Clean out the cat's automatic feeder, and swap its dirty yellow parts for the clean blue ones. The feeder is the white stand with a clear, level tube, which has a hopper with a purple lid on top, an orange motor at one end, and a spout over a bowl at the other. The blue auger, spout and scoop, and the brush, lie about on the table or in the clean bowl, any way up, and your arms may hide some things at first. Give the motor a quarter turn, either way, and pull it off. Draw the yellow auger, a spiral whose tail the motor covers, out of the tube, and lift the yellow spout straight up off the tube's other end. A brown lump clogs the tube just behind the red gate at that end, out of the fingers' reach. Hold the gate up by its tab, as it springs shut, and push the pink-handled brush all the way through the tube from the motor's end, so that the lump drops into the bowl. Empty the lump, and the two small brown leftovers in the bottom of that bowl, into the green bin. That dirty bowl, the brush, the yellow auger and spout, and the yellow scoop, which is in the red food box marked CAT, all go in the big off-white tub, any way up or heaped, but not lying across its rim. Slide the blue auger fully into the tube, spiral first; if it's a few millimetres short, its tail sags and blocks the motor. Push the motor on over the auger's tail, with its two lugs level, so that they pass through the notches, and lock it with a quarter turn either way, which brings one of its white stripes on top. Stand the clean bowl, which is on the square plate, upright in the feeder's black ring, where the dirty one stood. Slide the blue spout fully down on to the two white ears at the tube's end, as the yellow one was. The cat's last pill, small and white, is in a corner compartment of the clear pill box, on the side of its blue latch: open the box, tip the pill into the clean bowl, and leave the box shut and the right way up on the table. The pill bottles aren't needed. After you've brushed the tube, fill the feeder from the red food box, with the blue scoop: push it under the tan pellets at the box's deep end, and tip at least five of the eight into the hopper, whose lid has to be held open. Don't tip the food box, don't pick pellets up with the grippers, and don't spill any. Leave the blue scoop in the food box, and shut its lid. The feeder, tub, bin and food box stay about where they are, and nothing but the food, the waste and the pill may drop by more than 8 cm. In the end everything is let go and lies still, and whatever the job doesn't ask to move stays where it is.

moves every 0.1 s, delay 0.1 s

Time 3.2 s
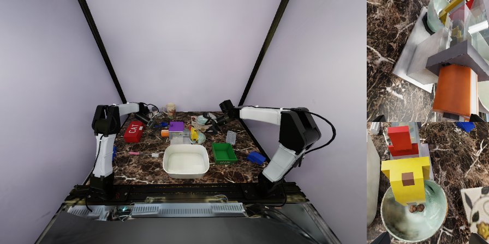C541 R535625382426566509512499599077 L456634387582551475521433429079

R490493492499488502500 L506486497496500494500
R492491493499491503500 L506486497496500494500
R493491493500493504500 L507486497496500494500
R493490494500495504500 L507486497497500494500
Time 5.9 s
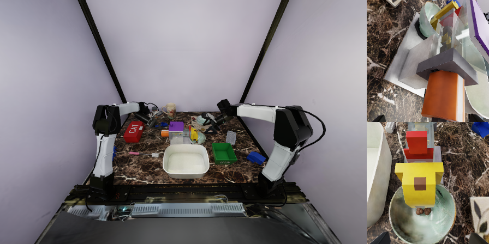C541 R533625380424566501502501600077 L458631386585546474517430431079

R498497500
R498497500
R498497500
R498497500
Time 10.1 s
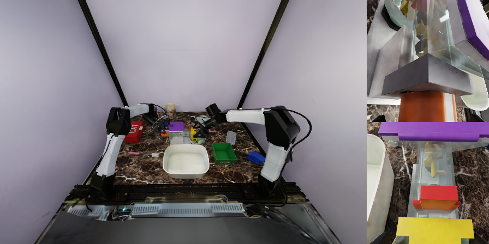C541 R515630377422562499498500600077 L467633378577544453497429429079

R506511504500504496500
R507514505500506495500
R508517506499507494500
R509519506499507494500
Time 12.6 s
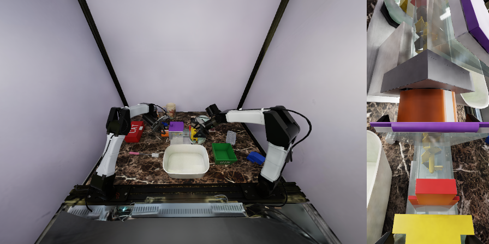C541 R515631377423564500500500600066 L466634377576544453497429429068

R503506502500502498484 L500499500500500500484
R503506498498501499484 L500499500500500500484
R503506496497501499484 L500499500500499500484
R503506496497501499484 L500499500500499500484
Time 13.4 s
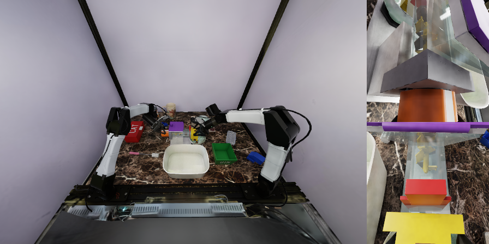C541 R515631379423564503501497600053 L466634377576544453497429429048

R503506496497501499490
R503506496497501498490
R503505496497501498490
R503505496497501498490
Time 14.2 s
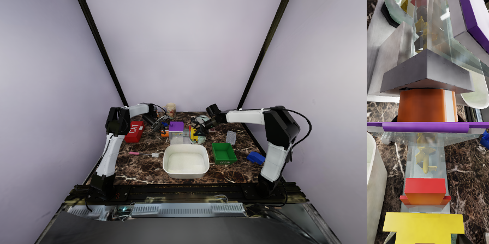C541 R515631379422563502501498600053 L466634377576545453498429429048

R503505496497501498490
R503505496497501498490
R503505496498500498490
R500499500501500499484
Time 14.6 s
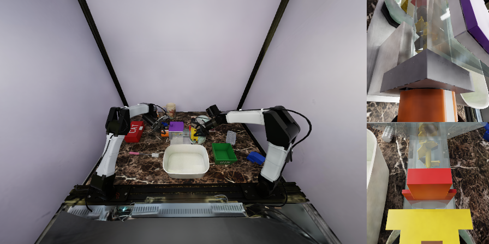C541 R516633377424565501503502600043 L466634377576545453498429429048

R499496502502499500492
R498496501502499500484
R498496501502499500492
R498496501502499500492
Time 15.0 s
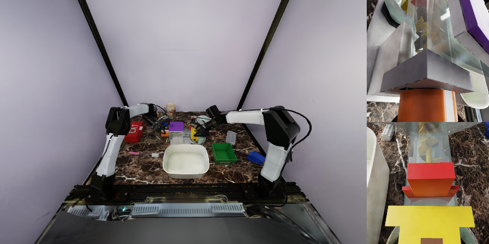C541 R516633377424565501503502600042 L466634377576545453498429429048

R499496501502499500492
R499496501
R499496501
R499496501
R499496501
R499498501501500500490 L501500500504500500490
R500500500 L500500500507500500490
L500501501515500499490
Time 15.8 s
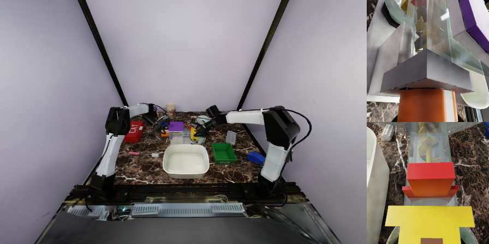C541 R516633377424565501503502600042 L466633377577545454498431428048

L500501502520500500490
L500502503525500500490
L500502504528501500490
L500502504528501500490
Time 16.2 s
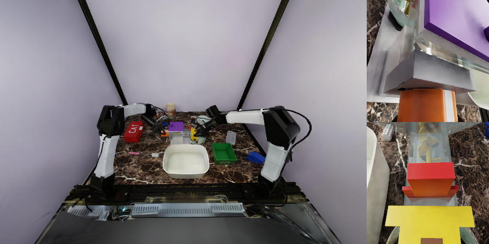C541 R516633377424565501503501600042 L466634377578553466499447415048

L500502504528501500490
L500502505527500501490
L500502505527500501490
L501502505527500501490
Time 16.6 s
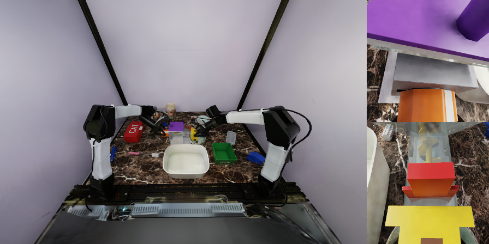C541 R516633377424565501503501600042 L466634377577561483498475403048

L501502506527499500490
L501501506527499500490
L501501506527499500490
L501501507527500500490
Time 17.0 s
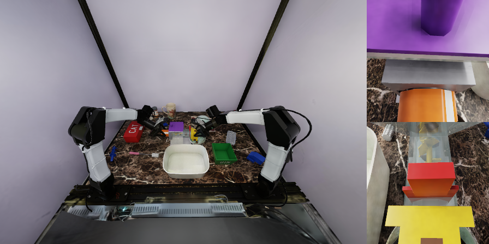C541 R516633377424564501502501600042 L466634378577563499499498400048

L501501507527500500490
L501500507528500499490
L501500507529500500490
L501500508529500500490
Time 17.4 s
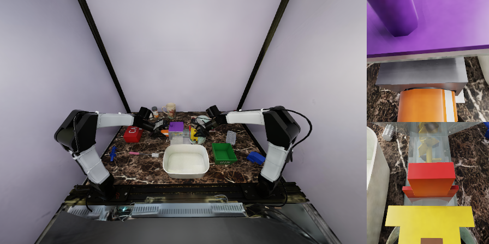C541 R516633377423564501502501600042 L466634378578561517500526403048

L501500508529500500490
L502500509530500500490
L502499509531500500490
L502499509530500500490
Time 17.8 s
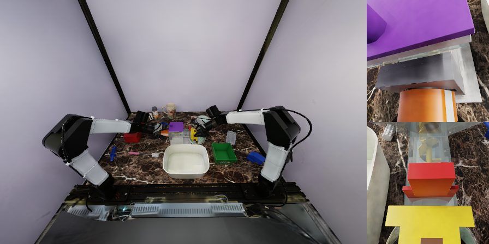C541 R516633377423564501502501600042 L466634378578555530501547412048

L502499509529500500490
L502499509525500501490
L502499509521499501490
L502499508515499501490
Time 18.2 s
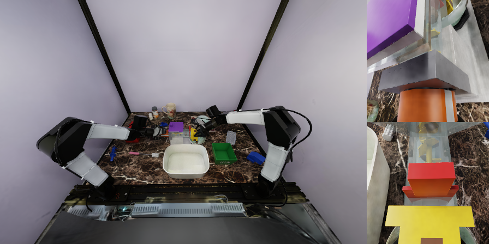C541 R516633377423564501502501600042 L466634378578547540500564423048

L502499508510499501490
L502499508507499501490
L502499507506499501490
L499499508506499501490
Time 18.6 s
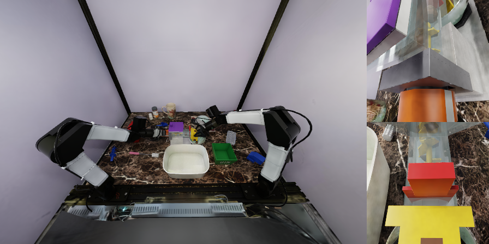C541 R516633377423564501502501600042 L466634378578546542500567426048

L496499508505499500490
L492498508505499500490
L490498507505499500490
L491498506504499500490
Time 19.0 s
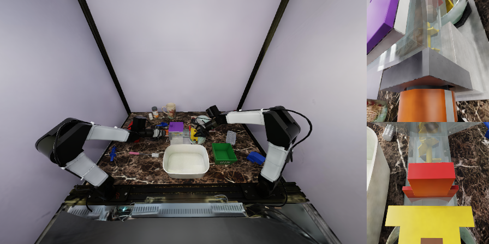C541 R516633377423564501502501600042 L465634378578546543499568427048

L492497506504500500490
L492497506504500500490
L492496507504500499490
L491495508504500499490
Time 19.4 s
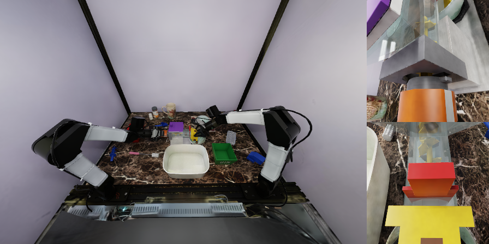C541 R516633377423564501502501600042 L462634378577547542499568427048

L492493508505500498490
L495494508505500498490
L497494507505500498490
L500494508505500499490
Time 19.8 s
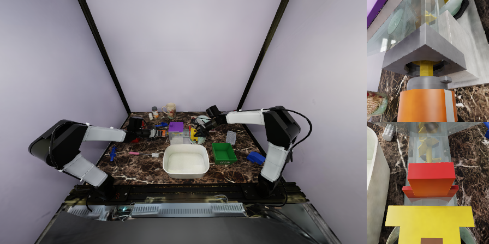C541 R516633377423564501502501600042 L460634378577547543499568426048

L500494508505500499490
L500493509505500499490
L500493509505500498490
L500493509505500498490
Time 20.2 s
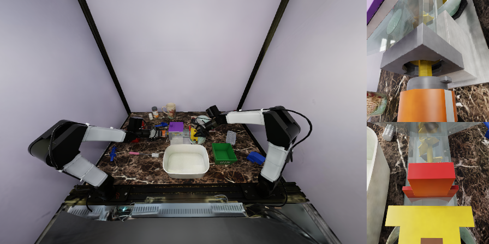C541 R516633377423564501502501600042 L460634377577548542499568426048

L500493509505500498490
L500493509505500498490
L501493509505500499490
L501493509505500499490
L501493509505500499490
L501493510505500498490
L501493510505500498490
L492495509504499499490
L483496507502499499490
L473498506499498499490
L467500503495497499490
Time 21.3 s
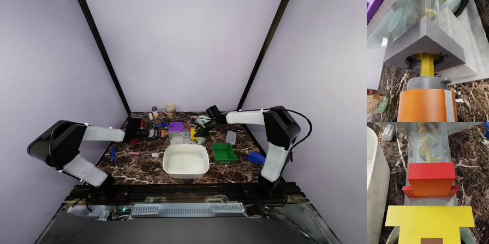C541 R516633377423564501502501600042 L454633379576547544501567426048

L474505500489495498490
L481509498483493497490
L488514497480492496490
L489515498477489495490
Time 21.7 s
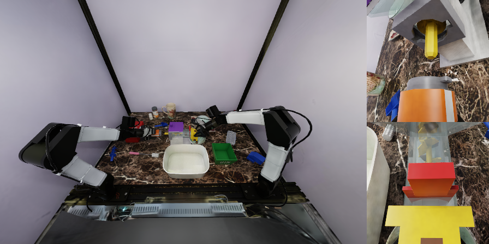C541 R516633377423564501502501600042 L448636378574552542505558419048

L488515502477487494490
L489517504477486494490
L490520505476486494490
L491524505476486494490
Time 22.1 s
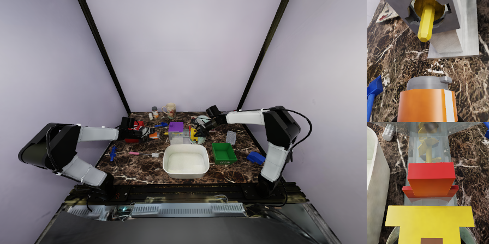C541 R516633377423564501502501600042 L445640376572558539517540410048

L491526506475486495490
L493525507476485495490
L495521508477486495490
L496518510478486495490
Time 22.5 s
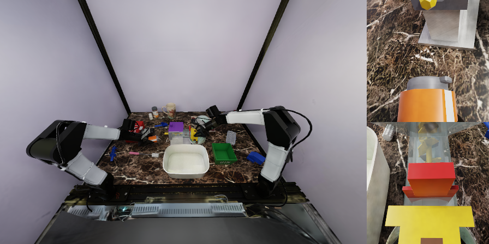C541 R516633377423564501502501600042 L442649373569564532531514406048

L497515513484488496490
L498514513489491497490
L499513512494493498490
L499511513497495499490
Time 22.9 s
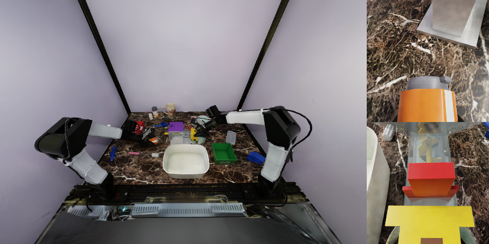C541 R516633377424564501502501600042 L442652373569567529537502407048

L499510513499496499490
L499511514501497499490
L499512513
L499511513
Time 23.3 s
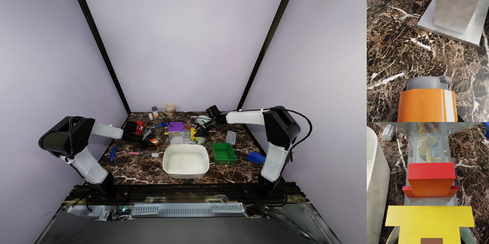C541 R516633377424565501502501600042 L442654374569567529539500408048

L499509511
L498507510
L498507509
L498508508
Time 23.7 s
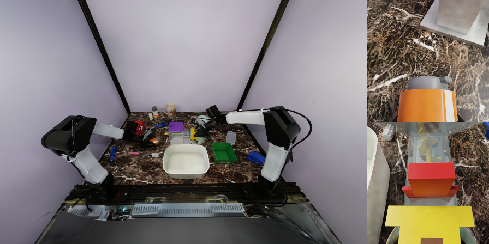C541 R516633377424565501502501600042 L442654374569566529539500408048

L498508508
L498507508
L498508507
L498508507
L498508507
L498508507
L498508507
L498507506
L498504505
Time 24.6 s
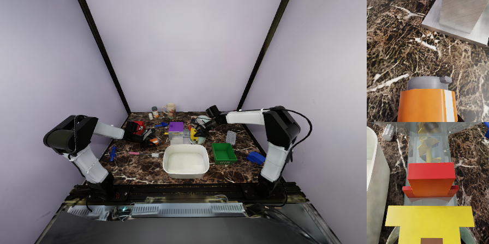C541 R516633377424565501502501600042 L442656375569566530540500408048

L498502503
L499502501
L499502501
L499502501
L499502501
L499502501
L499502501
L499502501
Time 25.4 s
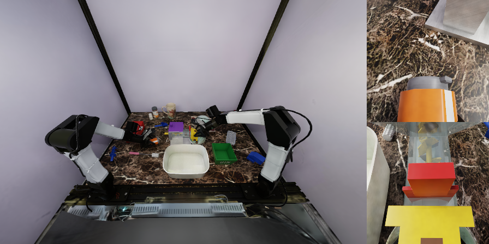C541 R516633377424565501502501600042 L442656376569565531540501408048

L499502500
L499502500
L499502500
L499502500499500501532
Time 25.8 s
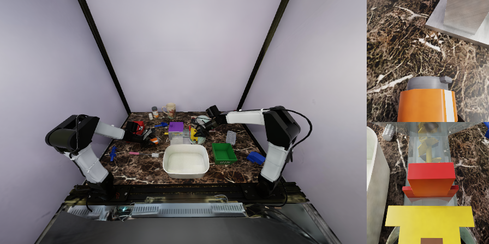C541 R516633377424565501502501600042 L442656376569565531540501408048

L499502500499500501532
L499502500499500501525
hold
hold
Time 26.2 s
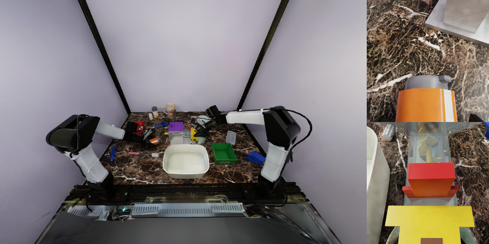C541 R516633377424565501502501600042 L442656376569566531540500408078

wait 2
L496490498
L494480497500501501500
L496457495504506503492
L501435495509512504492
L511422494513518504484
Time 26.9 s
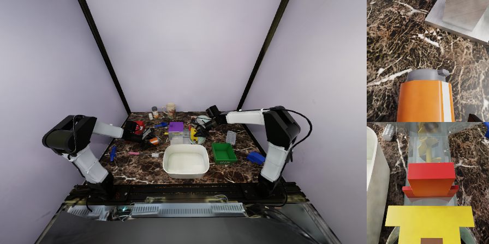C541 R516633377424565501502501600042 L440649376568567529538502408071

L517423490513521505486
L525439483510524506484
L531451478508525506484
L531468479507523505485
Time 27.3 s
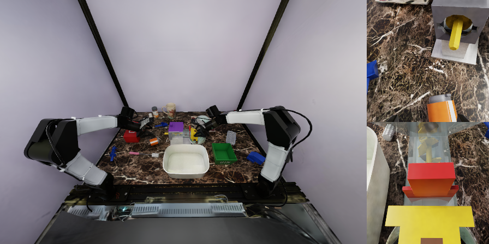C541 R516633377424565501502501600042 L445627379570566528521519404049

L526481482506520504491
L521491487505516504500
L517495490504513503500
L515499494503509502500
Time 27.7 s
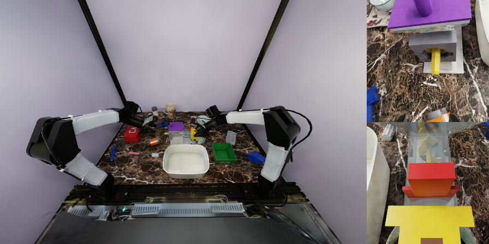C541 R516633377424565501502501600042 L452622376571567521504525403041

L513501495502506501500
L512502497501504501500
L512503498502504500500
L513503500502503500500
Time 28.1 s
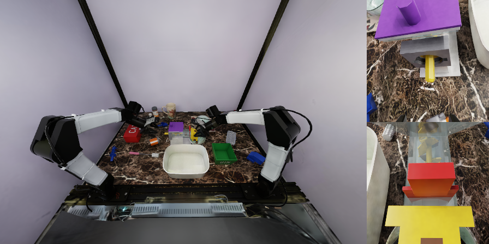C541 R516633377424565501502501600042 L454623375571568517500524403041

L511501501503503500500
L509499501503502500500
L507498501503502500500
L506497501503502499500
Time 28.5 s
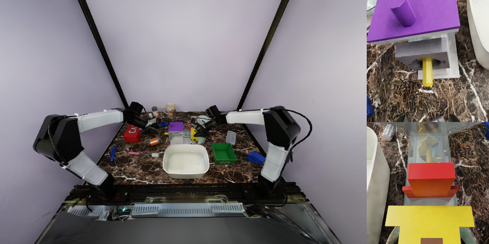C541 R516633377424565501502501600042 L455624375571568517499525403041

L506497501503502499500
L506497500502502499500
L506497500
L506497500
L506497500
L506497500502502499500
L506497500502502499500
L506496500502502499500
L505496500
L505496500
L513502502502501499500
L520508503502501499500
L526514504
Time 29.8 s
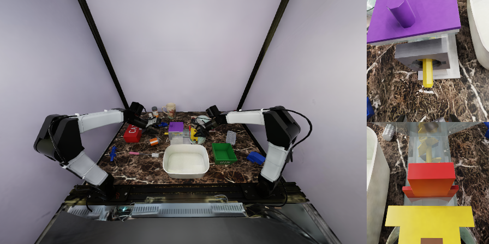C541 R516633377424565501502501600042 L458625376571568516497526404041

L525517504
L520517504
L515516503
L512515501
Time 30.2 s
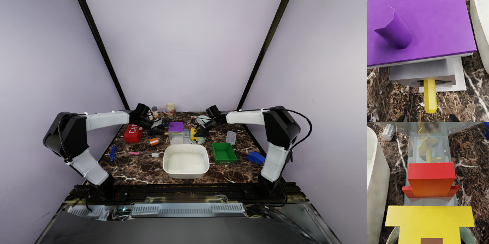C541 R516633377424565501502501600042 L464629377572568517497527404041

L510514500
L508512499
L508512499
L508512498
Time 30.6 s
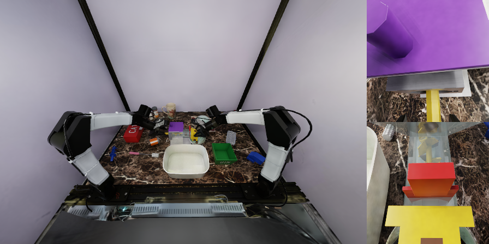C541 R516633377424565501502501600042 L466631378572567518498528404041

L509513497
L508512497
L505510496
L503509496
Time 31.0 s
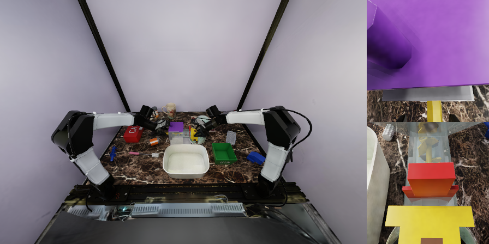C541 R516633377424565501502501600042 L468632379572567518498528404041

L502507496
L501507495
L501508495
L501508495
L501508495
L501508495
L501508495
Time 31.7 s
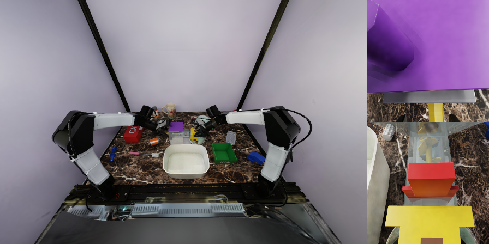C541 R516633377424565501502501600042 L468632379572567518498528404041

L501507495
L502504497
hold
hold
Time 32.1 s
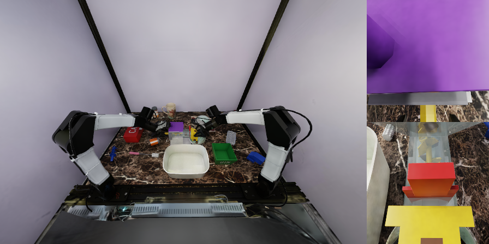C541 R516633377424565501502501600042 L469634378571568517498527404041

L500500500501500499492
L500500500501501499492
L500500499500501500484
L500498500500501500484
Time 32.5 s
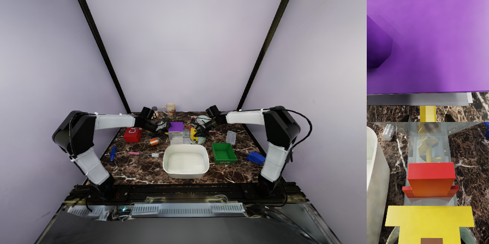C541 R516633377424565501502501600042 L469634378571568518498527404030

L500498500500501500484
L500498500500501500487
L500498500501501500489
L500498500501501500490
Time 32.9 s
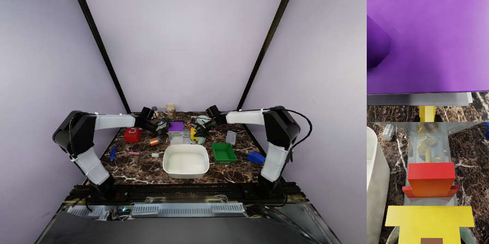C541 R516633377424565501502501600042 L469635378571568517498527404013

L500498500501501500491
L500498500501501500495
L500497500501501499495
L500498500500501499495
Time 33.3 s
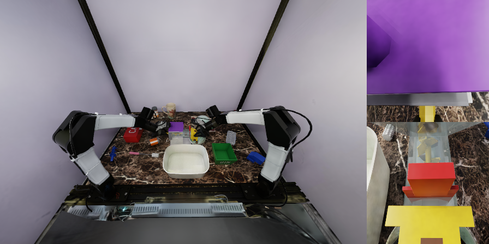C541 R516633377424565501502501600042 L469635378571568517498527404013

L500498500
L501498500
L501498499
L501498499
L500498500
L500498500
L500498500
L501498499
L501498499
L501498499
L501498499
L501498499
L500499501500501501490
L498501502
L495502503500500502490
L493502503
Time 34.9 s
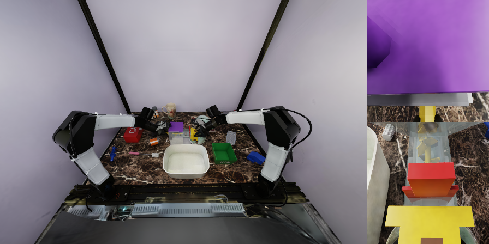C541 R516633377424565501502501600042 L469635378571568518498527404013

L491502502
L488502502
L488502501
L487503501
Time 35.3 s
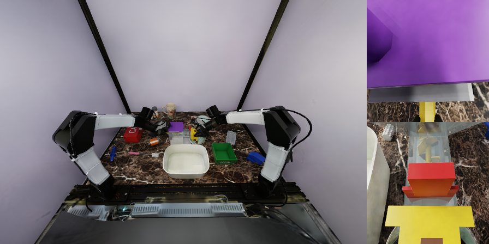C541 R516633377424565501502501600042 L467635378572568518497528404013

L486502499
L487503499498499502490
L486502499498499502490
L484503499498499503490
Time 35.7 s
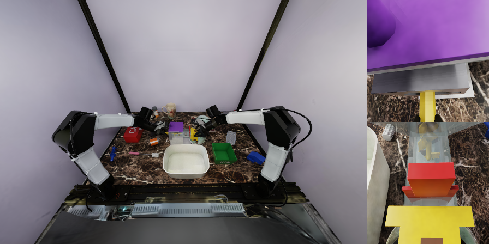C541 R516633377424565501502501600042 L466635378572567517496528404013

L485502500498498503490
L487502500498498503490
L489502500498498503490
L490502499499498503490
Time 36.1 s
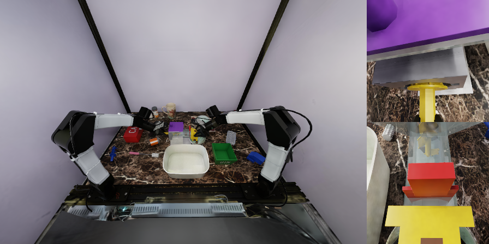C541 R516633377424565501502501600042 L465635379572567516496528404013

L491502499499498503490
L491502499499498503490
L491502499499498503490
L491502499499498503490
L491502499499498503490
L491502499499498503490
L492502499498498503490
L494502498499498502490
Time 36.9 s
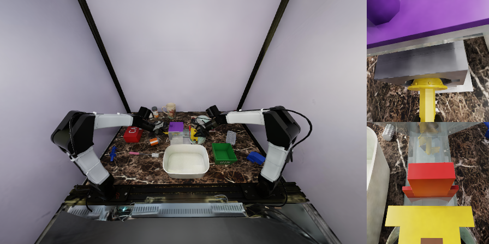C541 R516633377424565501502501600042 L463635379572568517496528404013

L496502498
L498502499
L498502499
L498502499
